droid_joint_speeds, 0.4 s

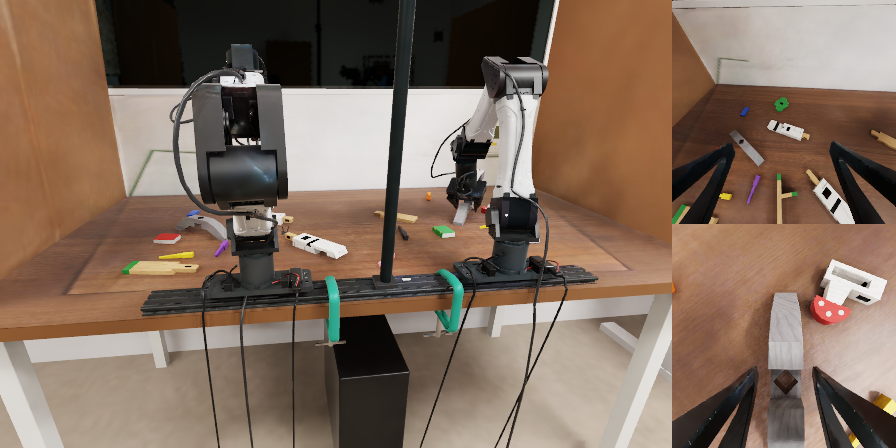R joints -9 109 60 -13 14 26, 409 -360 32, 40 -31 -86, -62 -78 -1, 56. L joints 5 33 40 -31 0 0, 255 271 278, 91 9 -41, 10 -100 0, 99. Camera -597 174 378, 93 -11 -36, -12 -99 0

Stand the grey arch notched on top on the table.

[0.00, 0.00, -0.01, 0.01, -0.01, -0.01, 0.86, 0.00, 0.00, 0.00, 0.00, 0.00, 0.00, 0.00]
